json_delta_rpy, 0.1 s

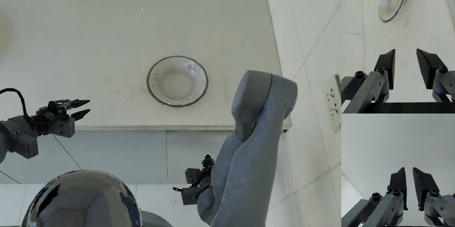R 365 -230 240, 72 -5 -69, 68 20 70, 13. L 417 149 521, 63 -60 -50, -57 8 -82, 30. Camera -17 -101 1327, 46 1 -89, 2 -100 0

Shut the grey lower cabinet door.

{}
